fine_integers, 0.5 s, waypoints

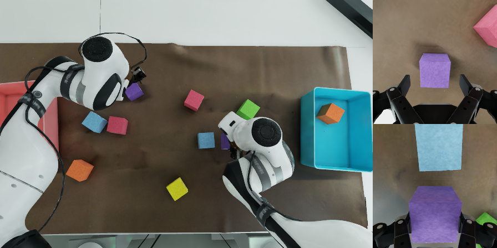R 499 -183 80, -2 1 -100, 100 2 -2, 61. L 710 214 96, 3 1 -100, -56 83 0, 87. Camera 461 16 899, 13 -3 -99, 0 -100 3
49921,-18342,8009,-21852,-22274,167,6150,70985,21403,9610,-9086,29743,88,8702

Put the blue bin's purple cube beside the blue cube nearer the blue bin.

50645,-18116,6651,-21472,-22979,2,2139,71779,21905,9197,-8596,30167,-48,8760
